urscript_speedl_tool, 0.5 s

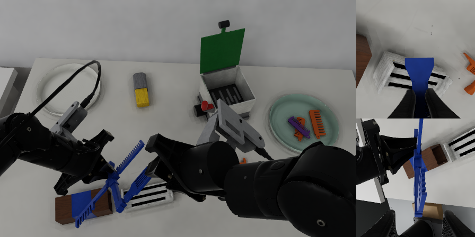R -22 410 140, -61 77 16, 72 63 -28, 39. L -147 563 203, 44 90 8, 65 -38 66, 12. Camera 688, 0 86 51, 100 0 0

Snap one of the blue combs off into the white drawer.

speedl(in_tool([0.000, 0.001, 0.001, -0.01, 0.01, -0.01]), a=5) # right
rq_move(145) # right
speedl(in_tool([-0.006, -0.002, 0.002, 0.00, 0.00, -0.04]), a=5) # left
rq_move(255) # left
